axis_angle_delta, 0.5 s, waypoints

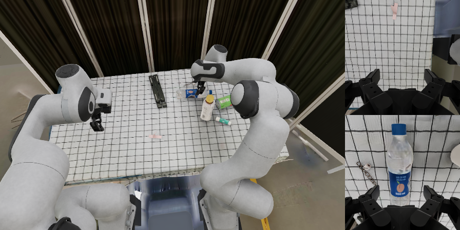R 642 -214 97, 3 28 -96, -100 1 -3, 85. L 337 257 321, 1 0 -100, -100 -1 -1, 85. Camera -109 -39 1114, 49 -2 -87, -7 -100 -2

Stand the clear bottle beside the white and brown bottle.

right position: 0.5 -1.3 -0.1; rotation: 0.95 0.32 0.00 3.8; gripper: 8.5
